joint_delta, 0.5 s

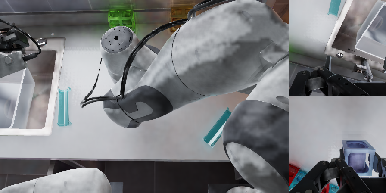R joints 26 9 17 -144 -9 153 20, 336 103 79, 3 1 -100, -51 86 -1, 45. L joints 16 -44 10 -158 8 132 -4, 349 402 314, 27 11 -96, -39 92 0, 88. Camera -2 2 912, 37 7 -92, 2 -100 -7

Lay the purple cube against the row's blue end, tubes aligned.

R465601525679479403221459
